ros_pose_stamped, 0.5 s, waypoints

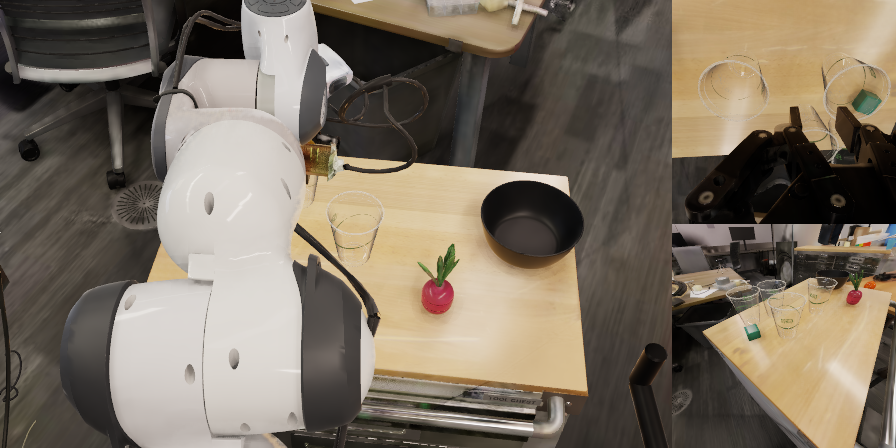R 515 55 218, 18 1 -98, 4 100 2, 36. Camera -281 -107 1033, 65 8 -75, 12 -99 0
pose: {position: {x: 0.5146, y: 0.0551, z: 0.2176}, orientation: {x: 0.018, y: 0.996, z: 0.008, w: 0.093}}
gripper: {position: 0.0359}

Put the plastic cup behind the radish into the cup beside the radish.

pose: {position: {x: 0.6535, y: 0.0750, z: 0.1405}, orientation: {x: 0.019, y: 1.000, z: -0.003, w: 0.006}}
gripper: {position: 0.0362}
